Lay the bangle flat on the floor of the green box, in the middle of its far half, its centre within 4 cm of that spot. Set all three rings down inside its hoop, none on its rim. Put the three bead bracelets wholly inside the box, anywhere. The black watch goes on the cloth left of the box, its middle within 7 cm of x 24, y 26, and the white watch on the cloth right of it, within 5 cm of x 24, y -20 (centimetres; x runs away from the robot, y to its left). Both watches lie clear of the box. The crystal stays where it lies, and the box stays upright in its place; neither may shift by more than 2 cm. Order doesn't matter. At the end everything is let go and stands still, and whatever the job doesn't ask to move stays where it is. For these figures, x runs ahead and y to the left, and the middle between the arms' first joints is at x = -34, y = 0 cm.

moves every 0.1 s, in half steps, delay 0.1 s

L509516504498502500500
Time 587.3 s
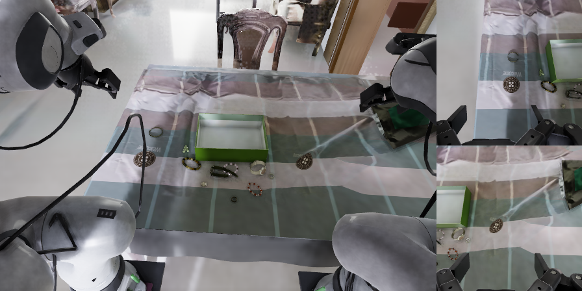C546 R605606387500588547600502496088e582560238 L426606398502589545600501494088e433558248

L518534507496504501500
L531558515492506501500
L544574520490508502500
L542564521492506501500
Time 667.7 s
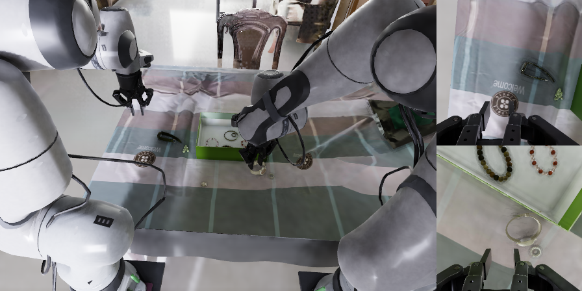C546 R538683405501600497589501545034e575537330 L431658444500600500599500511030e435536338

R500524502504494501500
R501524504506494501500
R499520506506496501500
R499516508506496501500
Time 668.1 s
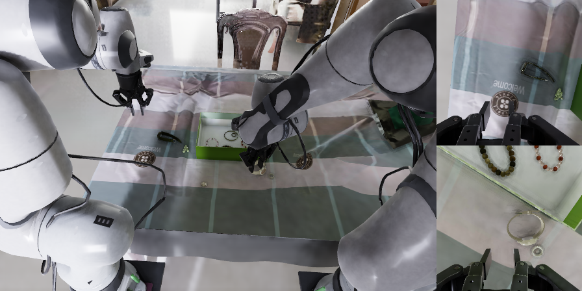C546 R538686403501600497588501548034e575537330 L431658444500600500599500511030e435536338

R498512511506498501500
R498508513506498501500
R498508513506498501500
R498508513
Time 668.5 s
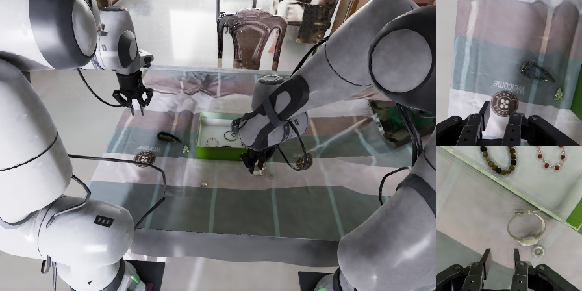C546 R538687403500600497588501548034e575537331 L431658444500600500599500511030e435536338

R500508510
R501506506
R501504504
hold
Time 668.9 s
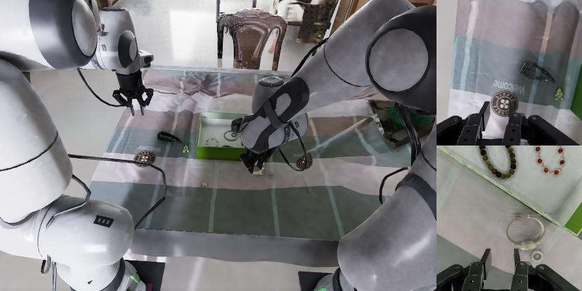C546 R538688405500600500587500549034e575538332 L431658444500600500599500511030e435536338

hold
hold
hold
R493500518500502500491
R488502535500500500491
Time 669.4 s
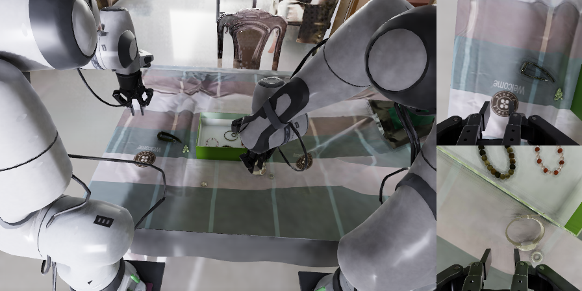C546 R538688405500600500587500549034e575538332 L431658444500600500599500511030e435536338

R487518537500500500493
R490534532
R494544523
R495544519
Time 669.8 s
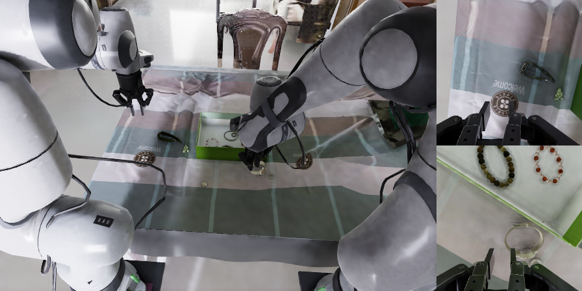C546 R537689408500600501587500549025e574539335 L431658444500600500599500511030e435536338

R497538517
R499528516
R501522516
R501520514
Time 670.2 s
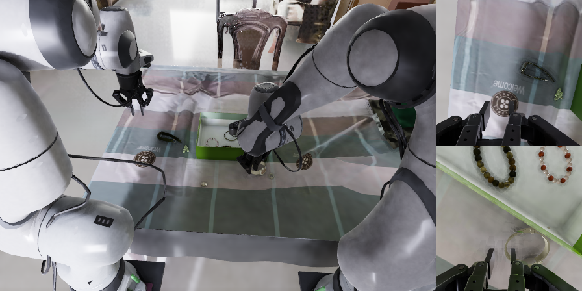C546 R536695409499600500587501549025e573542340 L431658444500600500599500511030e435536338

R503514514
R502514512
R502512512
R502510512
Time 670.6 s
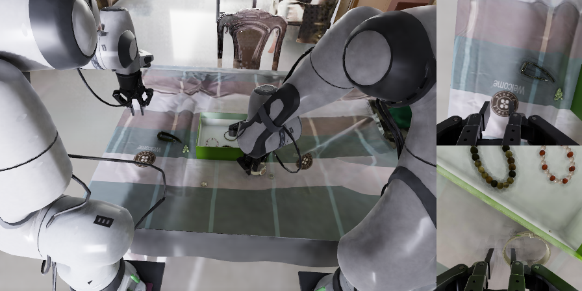C546 R536697409499600500587501549025e573543342 L431658444500600500599500511030e435536338

R502510510
R502508510
R502508510
R502506510
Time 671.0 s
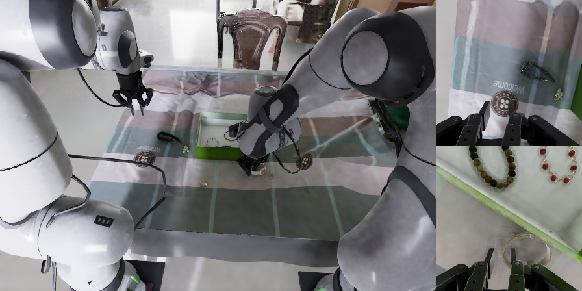C546 R536698409499600500587501549025e573544343 L431658444500600500599500511030e435536338

R502504510
R502504510
R502502510
R499502508
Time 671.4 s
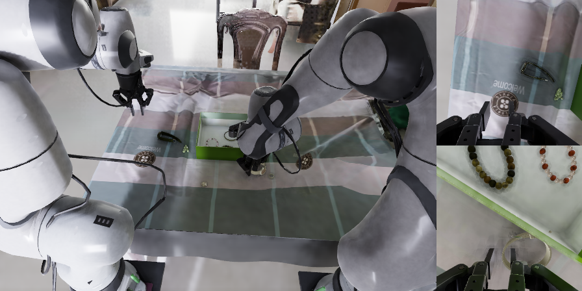C546 R537698410499600500587501549025e573544343 L431658444500600500599500511030e435536338

R499502504
hold
hold
hold
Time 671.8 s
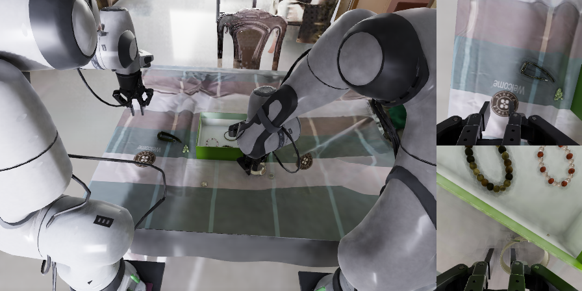C546 R536699411500600500587500549025e572545344 L431658444500600500599500511030e435536338

hold
hold
hold
R502498500498500500475
R502498498498500500475
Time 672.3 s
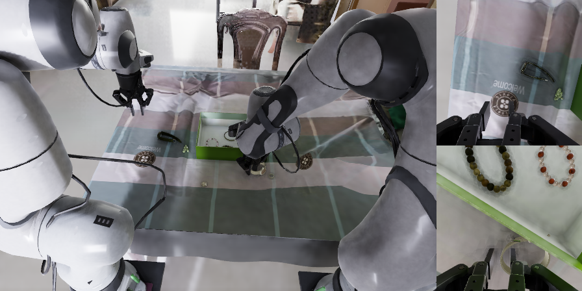C546 R536699411500600500587500549024e572545344 L431658444500600500599500511030e435536338

R502498498498500500477
R502498498498500500487
R501480492500500500492
R501462486500500500493
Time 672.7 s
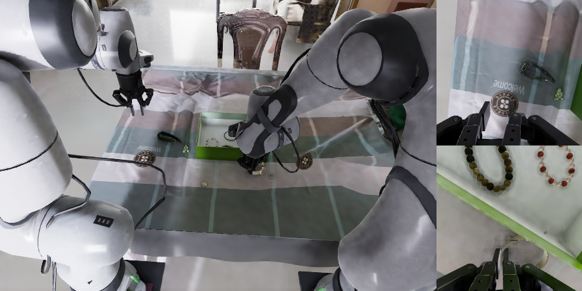C546 R537698411500600500587500549007e572544343 L431658444500600500599500511030e435536338

R517442472500494500493
R531424460500488500493
R555428457500482502494
R576440461500478502494
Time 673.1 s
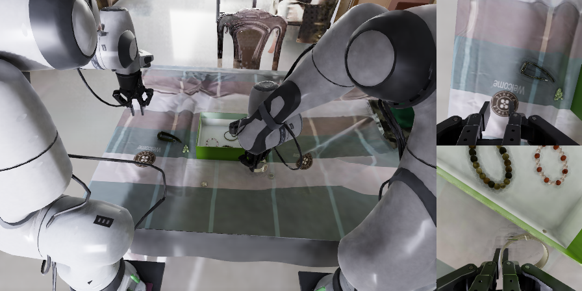C546 R538693409501600499586499551006e574542339 L431658444500600500599500511030e435536338

R590458469500478502494
R595474476500478502494
R591484485500476502494
R589488496500476502494
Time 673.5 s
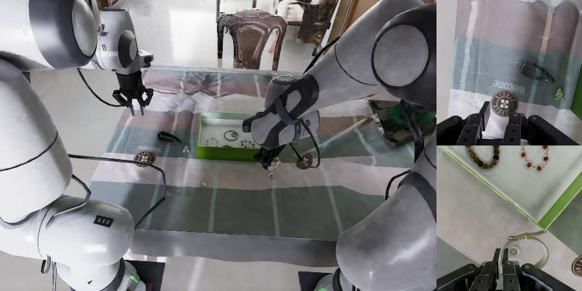C546 R551688407501600499580499559006e578537332 L431658444500600500599500511030e435536338

R582490513501476504494
R575490529501478504494
R557492546501478504494
R542494563500476502494
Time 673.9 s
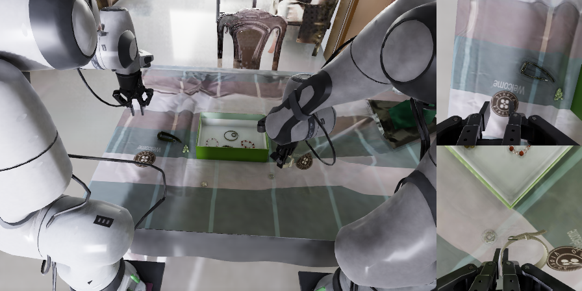C546 R563687410501600499574500567006e581537332 L431658444500600500599500511030e435536338

R525498579500476502494
R516506587500476502494
R511512592498476502494
R511516594498476500494
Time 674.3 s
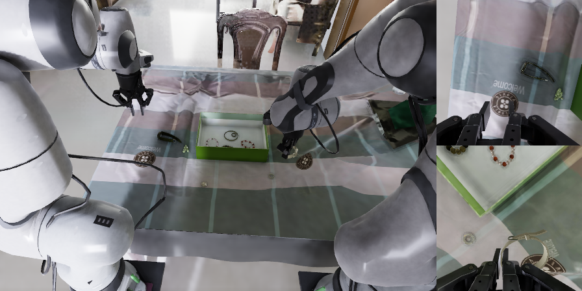C546 R567685420500600500567499575006e583539336 L431658444500600500599500511030e435536338

R509524594498476500494
R507528590498476500494
R505526570498480500494
R502534553500484500494
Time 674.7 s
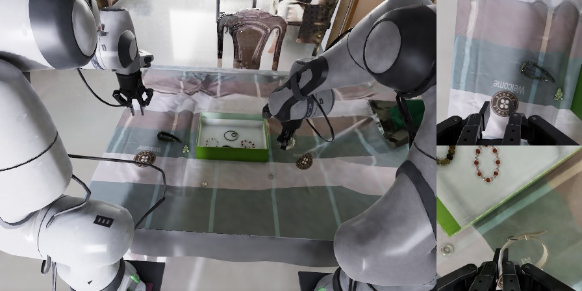C546 R568687432500600500559500581006e583543344 L431658444500600500599500511030e435536338

R499538537500488500494
R497538527500490500494
R497534525500490500494
R494528523502492502494
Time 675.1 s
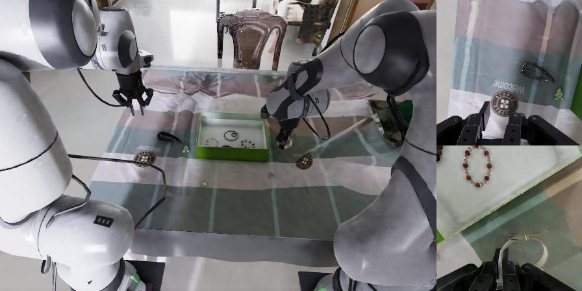C546 R568692436501600499556501583006e583548350 L431658444500600500599500511030e435536338

R494524523502492502494
R495516519504492501494
R495516517504494501494
R494518513504494501494
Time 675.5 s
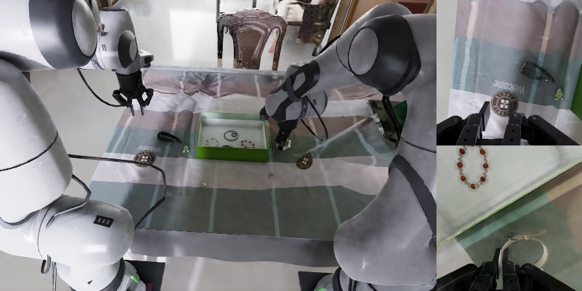C546 R568695438501600498555502583006e583550353 L431658444500600500599500511030e435536338

R496518513504494501494
R496516513504494501494
R496514513504494501494
R496510513506494501494
